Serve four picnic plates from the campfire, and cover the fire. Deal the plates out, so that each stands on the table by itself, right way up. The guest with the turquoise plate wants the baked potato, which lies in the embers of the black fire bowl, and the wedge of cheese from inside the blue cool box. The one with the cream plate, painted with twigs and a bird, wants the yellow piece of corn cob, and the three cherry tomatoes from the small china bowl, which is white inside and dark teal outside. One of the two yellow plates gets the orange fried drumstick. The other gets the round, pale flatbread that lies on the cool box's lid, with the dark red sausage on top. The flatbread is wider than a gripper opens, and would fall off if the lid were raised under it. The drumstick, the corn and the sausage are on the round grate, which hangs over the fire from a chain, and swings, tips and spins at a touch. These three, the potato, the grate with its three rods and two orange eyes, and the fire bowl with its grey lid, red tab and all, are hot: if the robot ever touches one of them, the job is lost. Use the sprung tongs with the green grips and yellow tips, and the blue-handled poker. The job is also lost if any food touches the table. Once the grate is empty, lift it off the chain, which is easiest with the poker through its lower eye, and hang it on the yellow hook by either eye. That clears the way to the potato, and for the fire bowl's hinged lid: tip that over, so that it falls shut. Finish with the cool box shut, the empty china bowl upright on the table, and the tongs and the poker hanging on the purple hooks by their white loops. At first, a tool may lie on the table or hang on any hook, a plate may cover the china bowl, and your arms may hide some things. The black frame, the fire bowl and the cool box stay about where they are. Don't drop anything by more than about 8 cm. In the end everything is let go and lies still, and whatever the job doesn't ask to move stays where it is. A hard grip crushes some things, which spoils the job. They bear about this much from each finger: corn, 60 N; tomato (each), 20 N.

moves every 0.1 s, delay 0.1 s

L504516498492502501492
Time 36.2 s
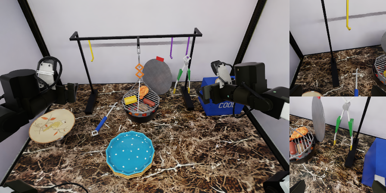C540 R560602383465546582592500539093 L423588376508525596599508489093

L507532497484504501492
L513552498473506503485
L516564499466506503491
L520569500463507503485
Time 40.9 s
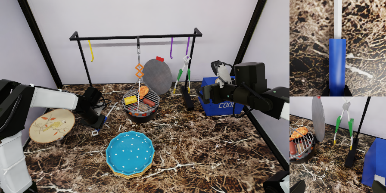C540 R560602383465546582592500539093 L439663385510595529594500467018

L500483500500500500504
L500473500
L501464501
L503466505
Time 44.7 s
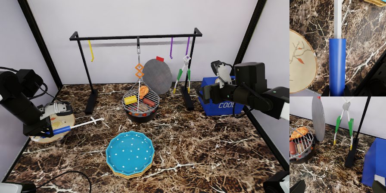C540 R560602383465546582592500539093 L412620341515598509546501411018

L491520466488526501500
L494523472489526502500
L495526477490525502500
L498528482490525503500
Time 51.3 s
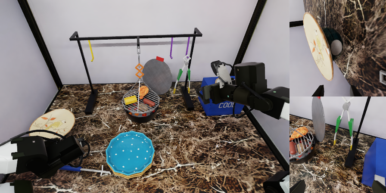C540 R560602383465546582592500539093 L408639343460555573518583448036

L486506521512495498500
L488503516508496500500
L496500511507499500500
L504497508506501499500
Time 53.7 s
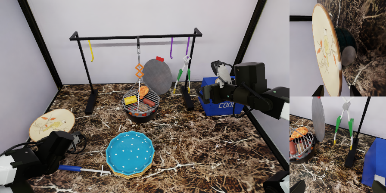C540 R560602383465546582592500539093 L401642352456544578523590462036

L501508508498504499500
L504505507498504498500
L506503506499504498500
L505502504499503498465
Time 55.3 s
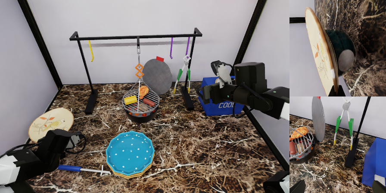C540 R560602383465546582592500539093 L400644354457545578521589460003

L503500501
L503500501
L503500501
L502501500
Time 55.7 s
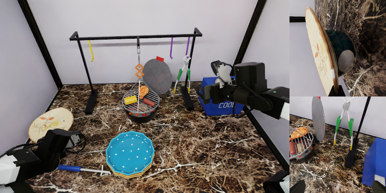C540 R560602383465546582592500539093 L400644354457546578523589460003

hold
hold
hold
hold
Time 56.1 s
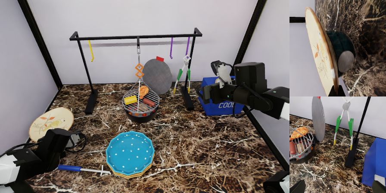C540 R560602383465546582592500539093 L400644355458546578523589460004

L499481503505499500498
L498460507510496499498
L502455507508502500498
L503451508508506502498
L504458508508511505498
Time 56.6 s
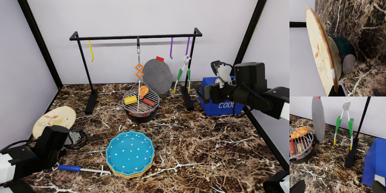C540 R560602383465546582592500539093 L404641355466549580526587458004

L505465510508515507498
L508471513508518508498
L509475515508519509498
L512479517510521508498
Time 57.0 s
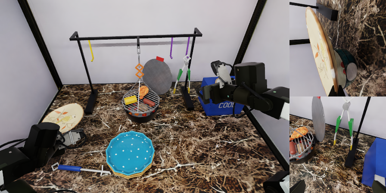C540 R560602383465546582592500539093 L409637356484552584518585451003

L515481519511522507498
L517481520513522506498
L520478523515523505498
L522480523516524504498
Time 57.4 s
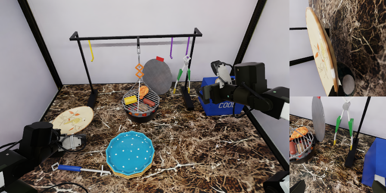C540 R560602383465546582592500539093 L414640357503555583504583445003

L522481524516524503498
L522484525517524503498
L522485524517525502498
L522487524518525502498
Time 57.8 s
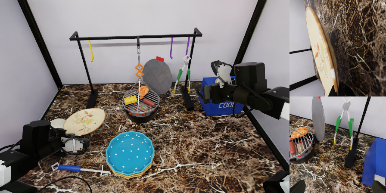C540 R560602383465546582592500539093 L421644359524556579491582444003

L521488523518525501498
L521488523519525501498
L522483527522526500498
L520483529525525500498
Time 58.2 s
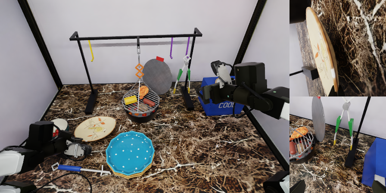C540 R560602383465546582592500539093 L427653360543560567480579442004

L519490526523524500498
L513496522521518501498
L508502518518511502498
L502501513516505503498
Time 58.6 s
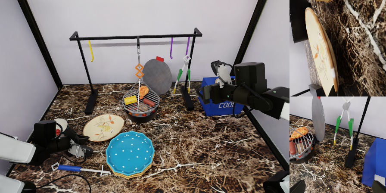C540 R560602383465546582592500539093 L432656364559552561472585454004

L498502510512502503498
L495503507510499504498
L494504505508498504498
L493507502506498504498
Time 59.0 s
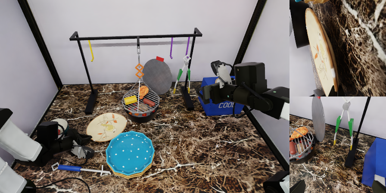C540 R560602383465546582592500539093 L434658367563548562471588462004

L491510500503497505498
L489521493496495506498
L486531485490494508498
L486529485490494507516
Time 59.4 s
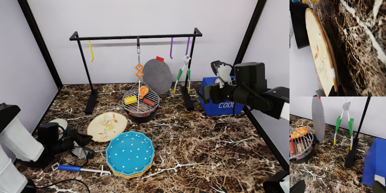C540 R560602383465546582592500539093 L434659367563545563471589465004

L486526487490494507516
L486521489492494506514
L487511494497495506500
L485506493498495506500
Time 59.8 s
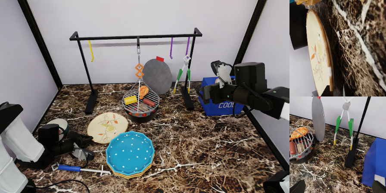C540 R560602383465546582592500539093 L434661366563547561471588462018

L483502491499495505500
L481497490501496505500
L481494491503496505500
L483493492504497505500
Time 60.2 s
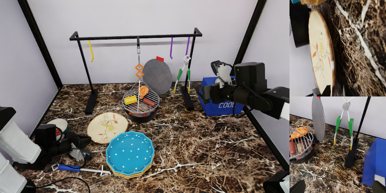C540 R560602383465546582592500539093 L432659364563547562472588462018

L484494492504498506500
L487500494503498506500
L489506495501498506500
L490511495499497506500
